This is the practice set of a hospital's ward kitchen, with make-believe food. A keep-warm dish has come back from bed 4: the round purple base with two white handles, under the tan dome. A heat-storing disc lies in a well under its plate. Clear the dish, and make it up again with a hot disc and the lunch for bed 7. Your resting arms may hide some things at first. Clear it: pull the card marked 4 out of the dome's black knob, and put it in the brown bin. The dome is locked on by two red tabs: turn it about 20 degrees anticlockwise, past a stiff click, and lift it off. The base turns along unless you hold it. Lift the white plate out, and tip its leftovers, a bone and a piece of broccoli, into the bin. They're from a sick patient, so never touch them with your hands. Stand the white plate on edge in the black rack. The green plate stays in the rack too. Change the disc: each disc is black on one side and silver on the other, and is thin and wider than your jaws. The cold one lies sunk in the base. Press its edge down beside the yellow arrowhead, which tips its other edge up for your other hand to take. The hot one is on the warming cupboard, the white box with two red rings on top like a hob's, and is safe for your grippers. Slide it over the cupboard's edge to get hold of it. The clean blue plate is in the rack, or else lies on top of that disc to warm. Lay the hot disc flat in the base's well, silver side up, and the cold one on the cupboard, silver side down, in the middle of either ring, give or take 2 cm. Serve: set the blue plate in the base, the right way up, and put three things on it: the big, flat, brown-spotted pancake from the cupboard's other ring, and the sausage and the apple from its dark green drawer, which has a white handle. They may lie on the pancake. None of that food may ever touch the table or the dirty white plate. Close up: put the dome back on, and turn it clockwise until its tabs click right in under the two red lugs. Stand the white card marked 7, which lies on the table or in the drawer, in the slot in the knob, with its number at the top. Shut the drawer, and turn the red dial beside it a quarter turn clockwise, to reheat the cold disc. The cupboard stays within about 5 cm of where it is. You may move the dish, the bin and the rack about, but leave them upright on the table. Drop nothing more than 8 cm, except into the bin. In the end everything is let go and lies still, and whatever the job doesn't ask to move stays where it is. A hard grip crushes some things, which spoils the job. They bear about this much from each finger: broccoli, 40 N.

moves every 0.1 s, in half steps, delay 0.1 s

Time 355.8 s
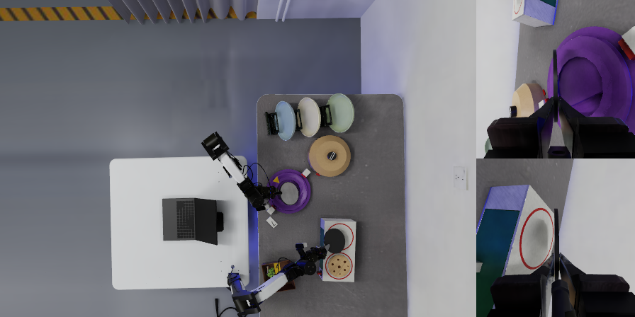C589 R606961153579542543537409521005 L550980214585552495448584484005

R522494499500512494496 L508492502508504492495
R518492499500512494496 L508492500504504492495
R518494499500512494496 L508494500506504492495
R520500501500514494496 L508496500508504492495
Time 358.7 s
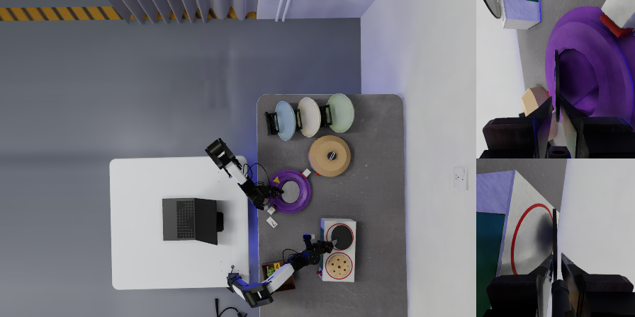C589 R615967157586539534536408515021 L552986215588548496452588502022

hold
hold
R498504500
hold
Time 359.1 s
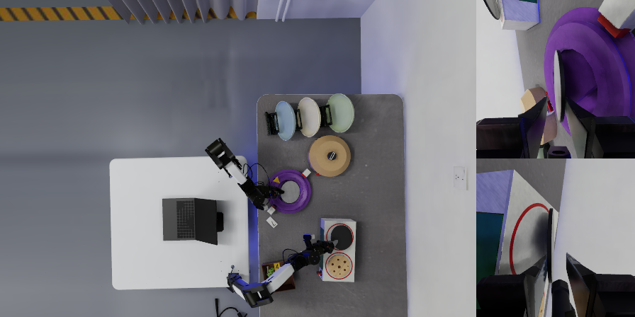C589 R615967157586539534536408515022 L552986215587548496452588502023

hold
hold
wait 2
R498506498496500510500 L498510500502500510500
R498512498491500522500 L496518500501500522500
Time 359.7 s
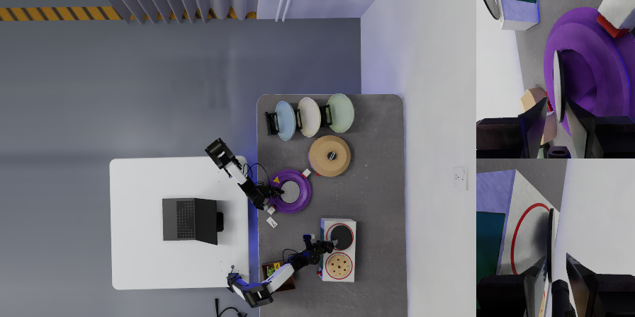C589 R615968157585541534538409517022 L552986214587550496450587503023

R496514498489500532500 L494526502501498530500
R492520498486500537500 L492532504503500534500
R490528496486500541500 L490534504502500536500
R486534495486498541500 L490532502502500536500
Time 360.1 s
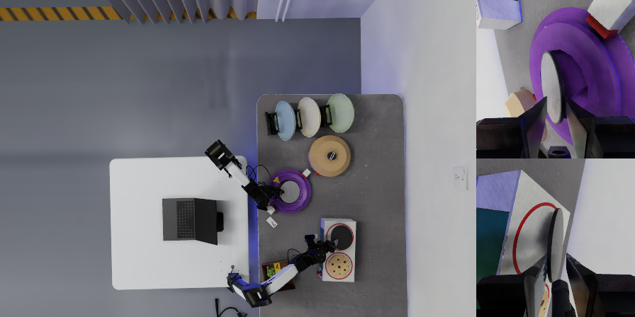C589 R615969157575560529555420524022 L551991215575566497434575504023

R484528495486498537500 L486522501501500532500
R482524493488500536500 L484514503501500530500
R474510491491500530500 L478502503501500524500
R466504489495500522500 L474494503501500520500
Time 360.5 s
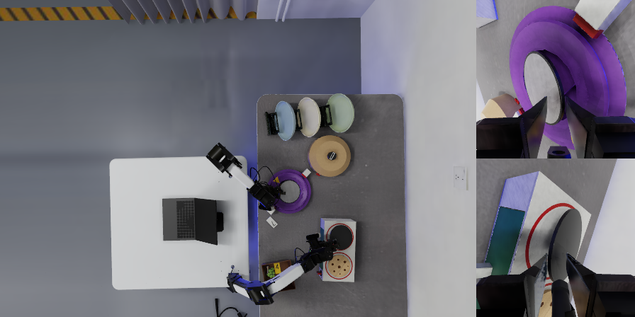C589 R613971156561576523569435530022 L549992215562579498421562504023

R474502493497500514500 L480494503501500512500
R472486491500500508500 L478488503502500508500
R464472488 L474480503502500508500
R472480491 L482486503
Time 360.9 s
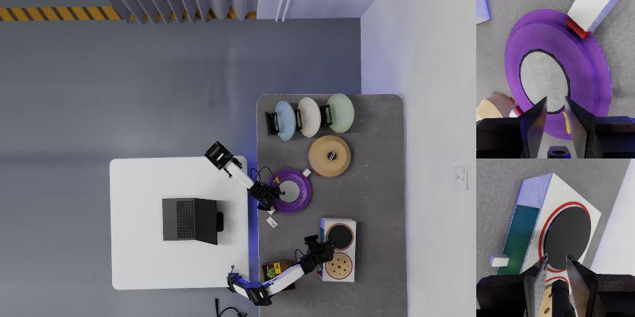C589 R608968153558579522572438531022 L545988215558582498418558504023

R486500497 L490500504
R492514500500500506500 L494504504
R494510500 L496502502
R494508500 L496502502
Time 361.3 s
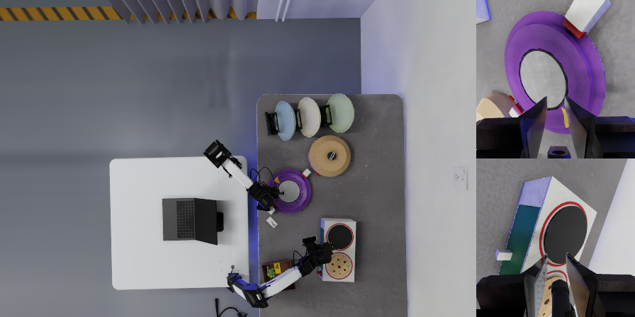C589 R607967153558579522572438531022 L544988215556583498418556504023

R494508500
R496506500
R496506502
R498504502
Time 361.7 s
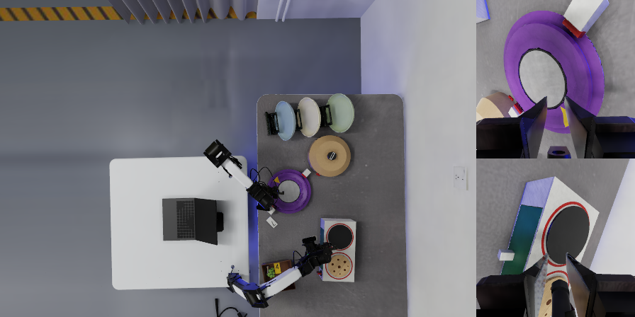C589 R606967153557579522573439531022 L544988215556583499417556504023

hold
hold
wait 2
R492488496 L494492500
R482476491 L488484499
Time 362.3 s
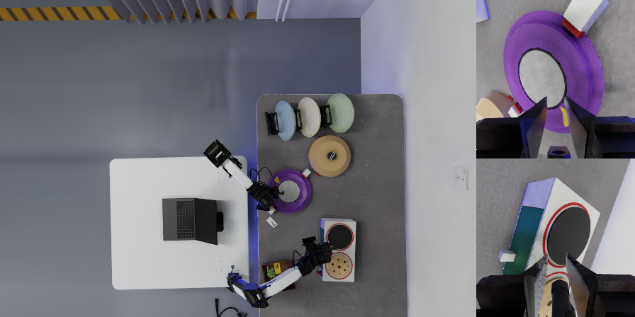C589 R606968153556580522574440531022 L544988215556583498417556504023

R488474489508510502500 L487474511
R499480488516522503500 L489468526502498498500
R507486484520532505500 L492464540504496498500
R513480479522538505500 L494462550506496498500
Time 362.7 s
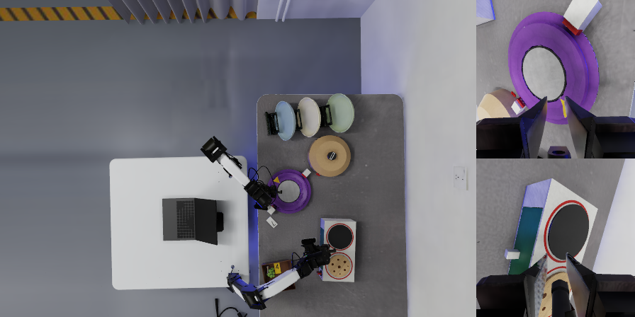C589 R604964151556580522578440519022 L541982219557582498418557503023

R519480477524540505500 L495460560508498498500
R525480473524540503500 L497460564508500500500
R517488481514526503500 L498476540
R521490481514526503500 L498478540
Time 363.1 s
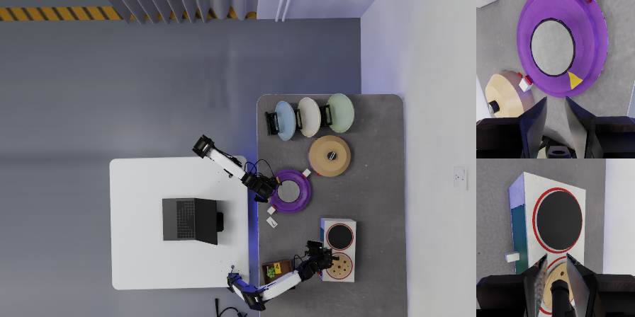C589 R607962147558579520581442493022 L541974230558581503418558502023

R527488477518532503500 L502470554504502500500
R523490481512526501500 L502474538
R525490479514528501500 L500478538
R531490477518532503500 L502472554504502500500
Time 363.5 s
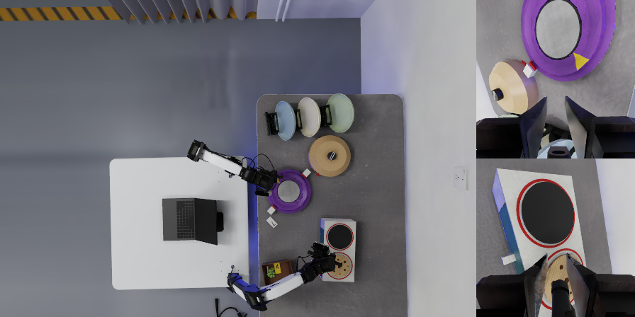C589 R610962144559579518580446475022 L541970238558582504418558502023

R525490479512526501500 L504476538
R527492477514526503500 L504480536504504500500
R533492475518530503500 L504474552
R527494479514524501500 L504478538
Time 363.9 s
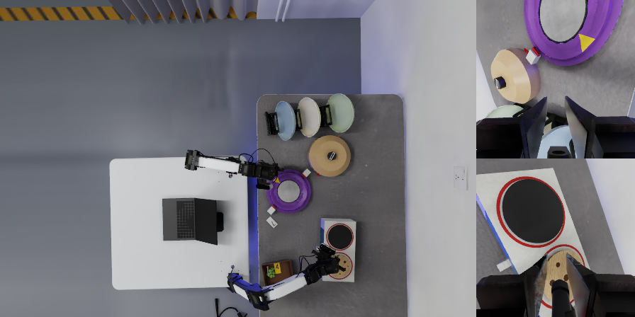C589 R616961140560579515575451456022 L543965249558581507419558500023

R527494479514526503500 L504480536502506500500
R535494479518532503500 L506476552504504500500
R527496479514524501500 L506480538
R529498477514526503500 L506482536502506498500
